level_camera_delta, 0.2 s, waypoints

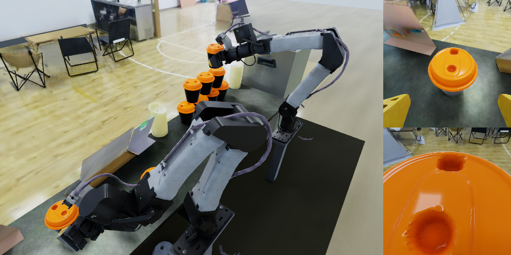R 112 403 1051, -71 45 54, 60 -1 80, 73. L -290 544 336, -85 44 30, 34 0 94, 93. Camera 663, 0 61 79, 100 0 0

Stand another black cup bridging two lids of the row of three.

R495506504500499500498 L490527504501499498501
